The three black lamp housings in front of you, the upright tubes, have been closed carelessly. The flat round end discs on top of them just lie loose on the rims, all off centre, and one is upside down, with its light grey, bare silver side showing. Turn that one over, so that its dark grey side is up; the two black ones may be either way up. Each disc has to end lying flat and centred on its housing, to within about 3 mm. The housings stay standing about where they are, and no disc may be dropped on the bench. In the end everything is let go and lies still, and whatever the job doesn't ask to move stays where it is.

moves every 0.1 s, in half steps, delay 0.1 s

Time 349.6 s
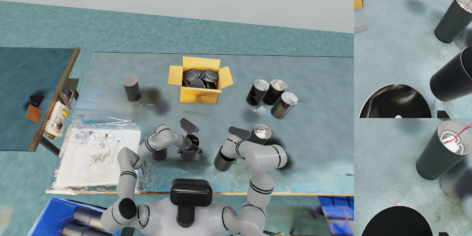C558 R591755345540590518586470459000e571639300 L536754355555582514564469429000e453720329

R456460513505488503500 L471460495494490485519
R440486518504486501500 L459482498493488481519
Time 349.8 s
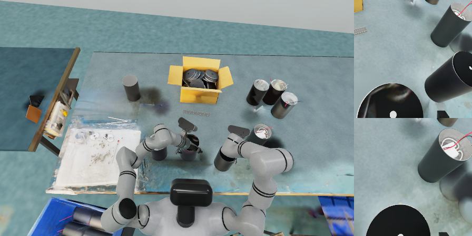C558 R586750347538590522588472462000e571638298 L534748354559579515564465432003e450721328

R432498521504484499500 L451496500489486480515
R432498521504482501500 L453494499489486480500
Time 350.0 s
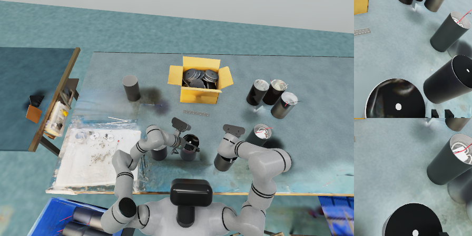C558 R579750349536590525590473467000e568637297 L528748354564575515564458436018e444724325

R432498521504482501500 L454494501491486479500
R434498521502484500500 L452494502490486477500
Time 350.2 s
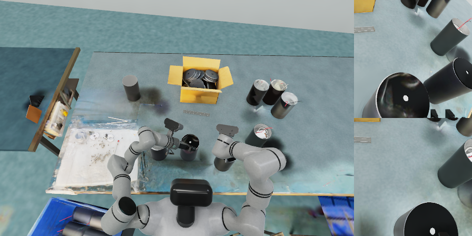C558 R572750351533590529593474473000e565638298 L524747355569571516564451441018e439728322

R432498521502484500500 L451494500490486477500
R436498518504484499500 L451494500491486479500
